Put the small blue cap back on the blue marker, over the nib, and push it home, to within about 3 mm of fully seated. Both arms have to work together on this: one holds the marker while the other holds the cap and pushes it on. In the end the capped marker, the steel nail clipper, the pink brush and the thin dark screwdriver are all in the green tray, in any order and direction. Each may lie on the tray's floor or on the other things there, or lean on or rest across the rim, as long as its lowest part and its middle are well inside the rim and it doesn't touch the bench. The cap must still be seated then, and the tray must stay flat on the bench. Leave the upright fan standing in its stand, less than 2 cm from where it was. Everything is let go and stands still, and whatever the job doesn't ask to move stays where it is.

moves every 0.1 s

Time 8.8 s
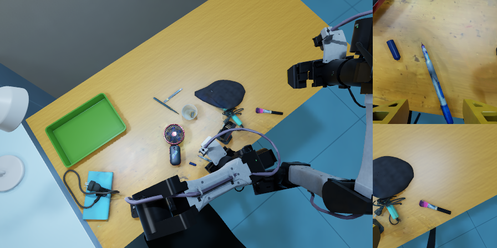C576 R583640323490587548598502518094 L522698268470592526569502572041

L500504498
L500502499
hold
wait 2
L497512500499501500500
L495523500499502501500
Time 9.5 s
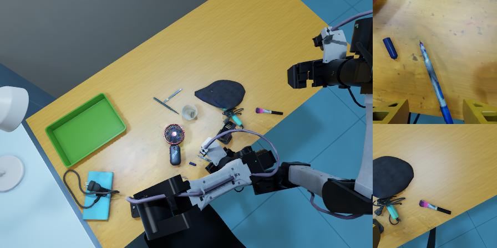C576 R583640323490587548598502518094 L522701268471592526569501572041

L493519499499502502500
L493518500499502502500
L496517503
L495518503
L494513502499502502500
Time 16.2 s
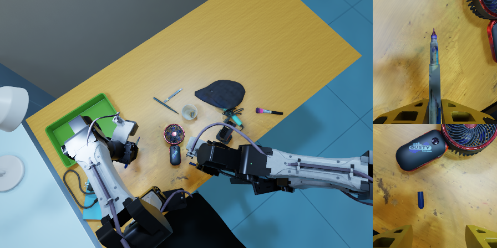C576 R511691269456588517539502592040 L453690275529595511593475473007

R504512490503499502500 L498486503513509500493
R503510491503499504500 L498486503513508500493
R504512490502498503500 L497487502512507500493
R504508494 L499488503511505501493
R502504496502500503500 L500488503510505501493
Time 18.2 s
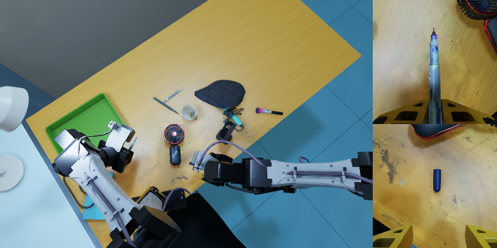C576 R514702262452586516532501595040 L450685274530592526589483457007

L499498501
L499499501
hold
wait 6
R491507501
R482515502500501500500
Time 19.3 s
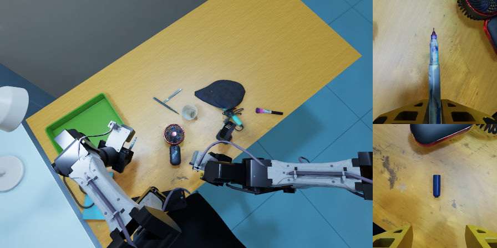C576 R513702262450585516533501594040 L450685274530592526589483457007

R481524504500502497500
R485527505500502496500
R486521505
R490513504
R493513504
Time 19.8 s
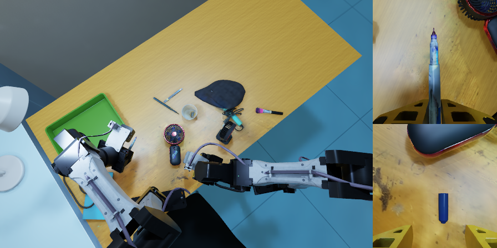C576 R507710263451585517534501594040 L450685274530592526589483457007

R493512505
R493513505
R495512505
R495512505
R495512506
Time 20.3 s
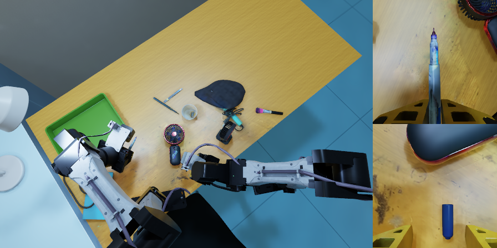C576 R505713263450585517534501594040 L450685274530592526589483457007

R496512506
R497510506
R498507505
R499505504
R499505504
R499505504
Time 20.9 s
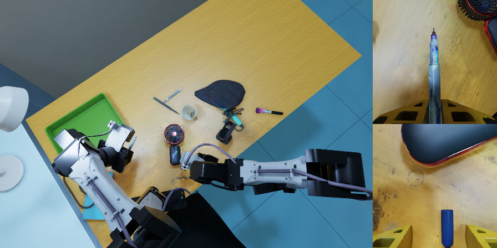C576 R504715263450585517534501594040 L450685274530592526589483457007

R499505504
R499505503
R500505502
R501505501
R502505500
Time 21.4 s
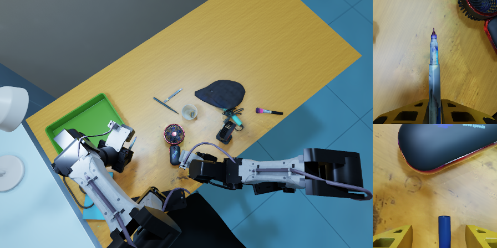C576 R503715264450585517535501594040 L450685274530592526589483457007

R502505500
R503505500
R503505500
R503505499
R503505499499500498460
R503505500499500498460
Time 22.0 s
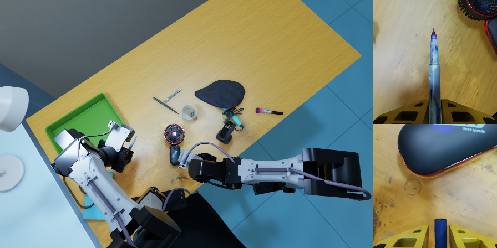C576 R502715264450585517534501594012 L450685274530592526589483457007

R505505500500500497486
R505505499499500497492
R505505499499500497492
R504504499499500498492
R510491496 L503498502500501499493
R517478494 L506497505500502498493
R517469493 L507497505
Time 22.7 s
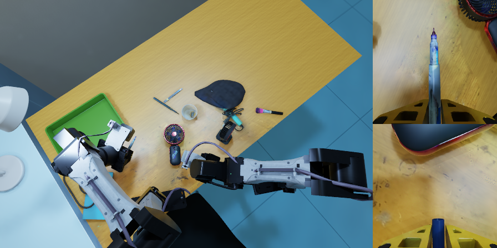C576 R508714264457589517534499594009 L450684275529592527589484457007

R508457496502494505492 L511498506500503497493
R500448500503489508492 L513498507500503496493
R494450500503488509492 L512498506500502496493
R483454506504483511492 L514497508500502495493
R479460511505478510492 L517496509500503494493
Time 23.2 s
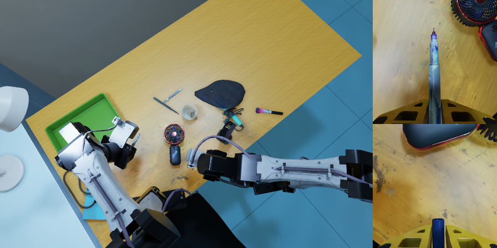C576 R511703266455588515524496597009 L453683277531592525587483453007

R478463515507475509492 L519495511500503493493
R476462514509472510492 L520495511499503492493
R477463514511471511492 L521496510499503492493
R479465515511470511492 L521496510499503492493
R480465516512471511492 L522496509499503492493
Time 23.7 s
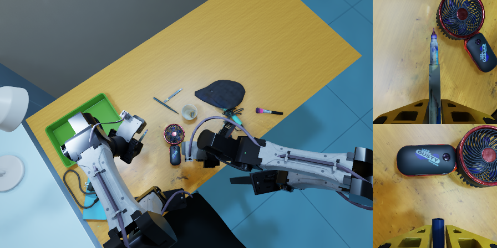C576 R506695275446584509497487599009 L459681280536590523583480448007

R479464517514471512492 L522496509498503491493
R481464517515472512492 L522496508498503491493
R482464518516472512492 L522496508498503492493
R484465518517473513492 L523496508498503492493
R485465518518474513492 L523496507497503492493
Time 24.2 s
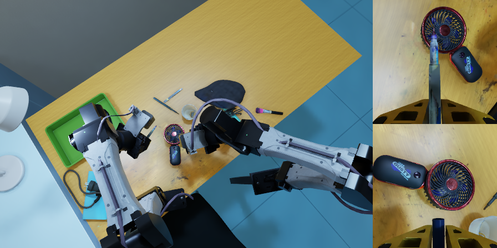C576 R502688285438578506474471592009 L466679283541589520579476444007

R488466518518475513492 L523497506497503492493
R488466519519475513492 L522496506497502492493
R490467520520476513492 L522496506497502492493
R491468519521477513492 L523496506496502492493
R493471518522477513492 L523497506496503493493
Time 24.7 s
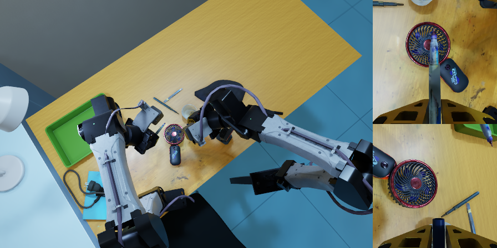C576 R501682297428569506456448573009 L474677286546587516575471440007

R494474517521479512492 L521497506496502493493
R494477510516483510492 L516498504497501494493
R494479507515485510492 L515499504497500494493
R493479506515486510492 L514500505497501495493
R495482507514488509492 L513500506498501495493
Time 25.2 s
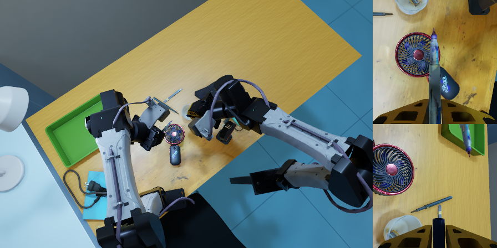C576 R501680303422562506451433555009 L478676287549586514573468439007

R497486504511489507492 L511500505498500495493
R494488498509490506492 L512500505498500496493
R491488493508491506492 L513500507498501496493
R489489491508492506492 L513500508498501496493
R490491489507493505492 L511500508498500496493
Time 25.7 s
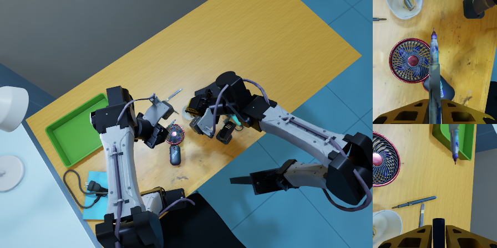C576 R500678307418556508451423541009 L481676288550586511572466439007

R493495487504494504492 L509501506499500496493
R496498487501495502492 L507501505499500496493
R498498489500496502492 L506501504499500496493
R497497490500496502492 L506501503499501496493
R497497489499496502492 L506501503499501496493
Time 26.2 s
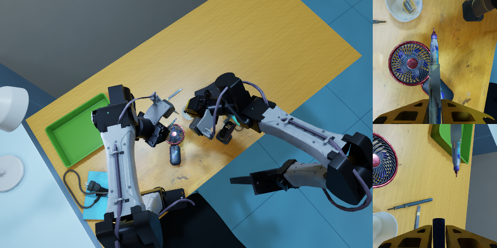C576 R499678306417555507451421537009 L482676289551585511572465440007

R497496489499497502492 L505501503500501497493
R498496491499497502492 L504501502
R499495494 L503501502
R499494497 L502501500
R500494498
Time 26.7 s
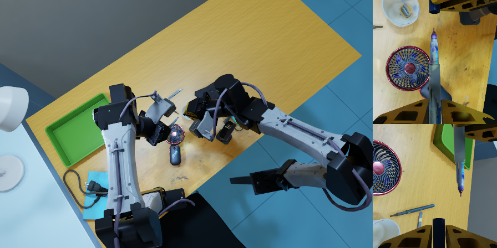C576 R498678304417555504450422537009 L483676290553584511571464439007

R500495499
R500495499
R500496500
R500498500
hold
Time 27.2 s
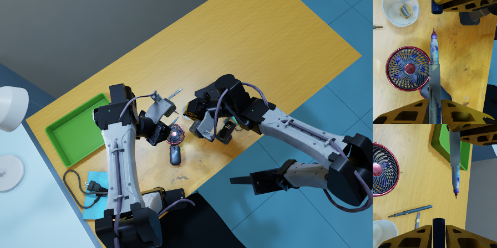C576 R498677304416554504451421537009 L483676290553584511571464439007

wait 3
R496494500
R491489500
R490489499
R489488502
R492490504502502501492
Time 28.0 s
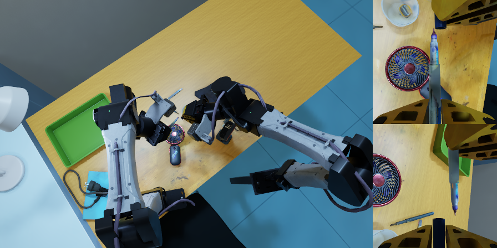C576 R496677300416555501450422537009 L483676290553584511571464439007

R494490507503502501492
R495490508503503501492
R495490509503502501492
R496490508503502501492
R496490509503502501492
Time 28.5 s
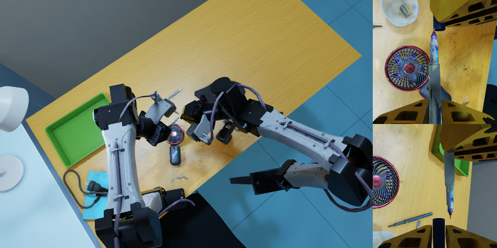C576 R496676301416554503450422537009 L483676290553584511571463439007

R497493507503502501492
R498496505
R499499503
R499499502
hold
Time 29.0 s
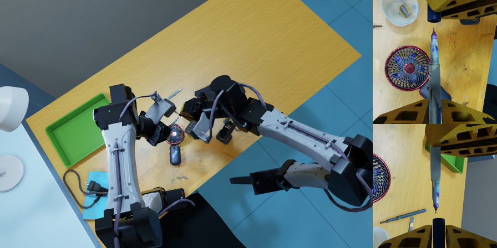C576 R495674302416554505452420536009 L483676290553584511571463439007

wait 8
R501503500
R501503500
R501504499
R500504497
R500505497
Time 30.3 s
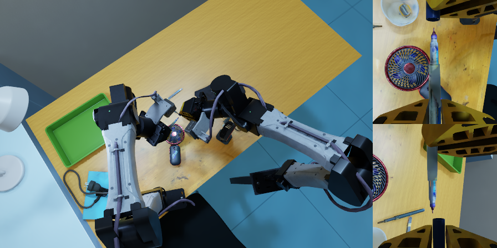C576 R495674302415553506452420536009 L483676290553584511571463439007

R501505497
R501505498
R501506498
R501505498
R501505498
R501505498
R501505498
R502505498
R502505498
R502505499
R502505498
R502505499
R501503499
hold
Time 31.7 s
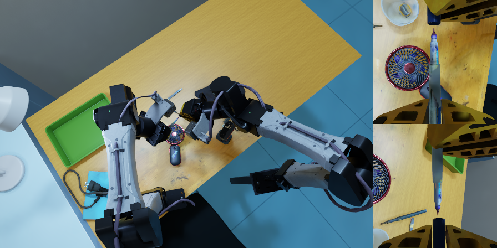C576 R495675302416553505452420536009 L483676290553584511571464439007

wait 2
R500501499
R499501499
R499501498
R498500498
R498500498
R498499499
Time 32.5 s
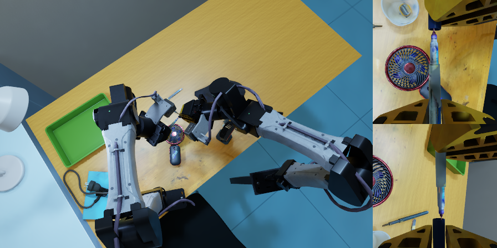C576 R495675301416554505451421536009 L483676290553584511571464439007

R498499499
R498499499
R498499499
R498499499
R497499497
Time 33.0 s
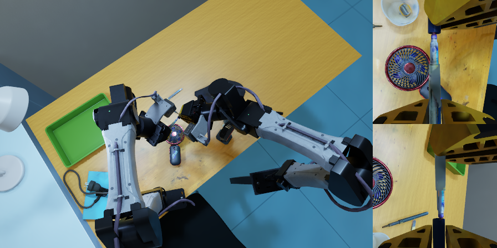C576 R494675300416554505451421536009 L483676290553584511571464439007

R495500496
R493500493
R493500492
R494501493
R496501496
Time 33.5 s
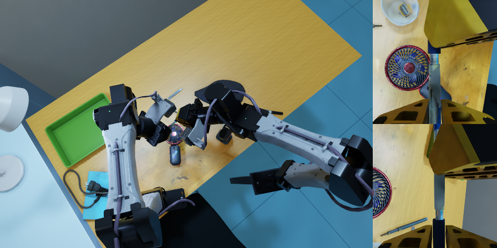C576 R491675298416554505451420536009 L483676290553584511571464439007

R496501496
R495500495
R494500493
R493500492
R495500492
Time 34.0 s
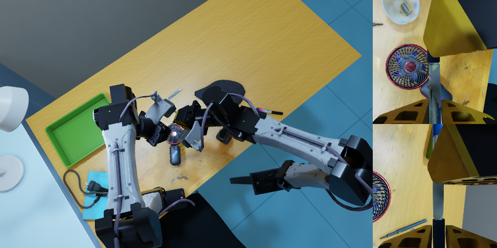C576 R490676297416554507451420536009 L483676290552585511571464440007

R497500495
R498500495 L501499501
R498500495 L501499501
R498500495 L501499501
R498500495 L501499501
R498500495 L501499501
R498500495 L501499501
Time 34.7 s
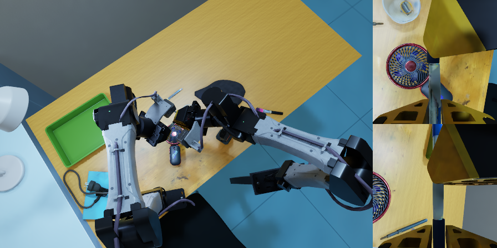C576 R490676296416554507452420536009 L483676290552585511571464440007

R498500496 L502499501
R498500496 L502499501
R499500496 L502499501
R499500496 L502499501
R499500496 L502499501
R499500496 L502499501
R499500496 L502499501
R499499496 L502499501
R499500496 L501499501
R499500497 L501499501
R499499497 L501499501
R499500497 L501499501
R499499497499498500523
R499500497499498500523
R499499499499499500516
R505499515502506499500 L494504498498500504493
R505499517503507499500 L493505498498500505493
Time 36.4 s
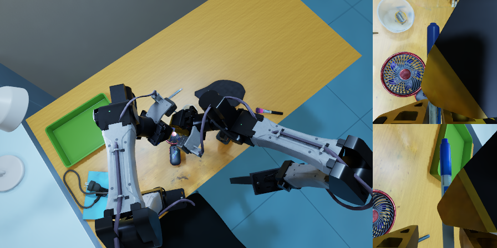C576 R488676291415553499450421535031 L485675290556582512569461439007

R505499516503506499500 L493504498498500505493
R517494520503507498500 L485507510499497506493
R528488522503507498500 L477510523500493508493
R529481520504505500500 L475509528501492507493
R531475519506505500500 L466507526502489508493
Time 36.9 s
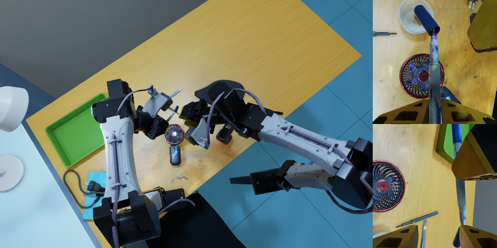C576 R497677298419559506448425542032 L480678296552584515573465442007

R531472517507505500500 L462509520501487507493
R529470518508505500500 L460510518501487507493
R529467521509507500500 L458511509500488507493
R530467522510509499500 L455511501501488507493
R531467523510510498500 L456511497501489507493
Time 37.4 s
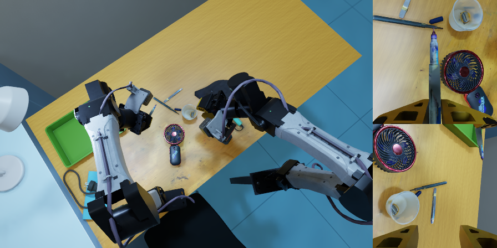C576 R512673305425565514448429547032 L464681301543586527585472455007

R533468523511511496500 L458514489500491507493
R536469522511512495500 L461517481498492506493
R536470521511512495500 L462518478498493506493
R538470518511512494500 L462517477499493507493
R539471516510512493500 L462516477499492507493
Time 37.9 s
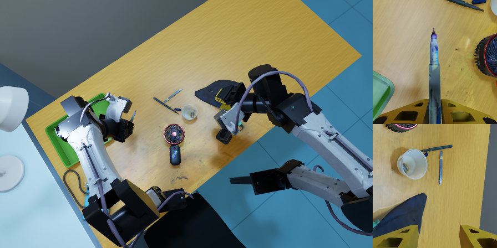C576 R527669310436572527448434554032 L448686296534588533592477467007

R539472514510512493500 L464515478499492507493
R540472511510512492500 L462514481498491507493
R542473508510512491500 L461515484498490508493
R541473507510511492500 L462516485497490507493
R542474504509511491500 L462519491495489505493
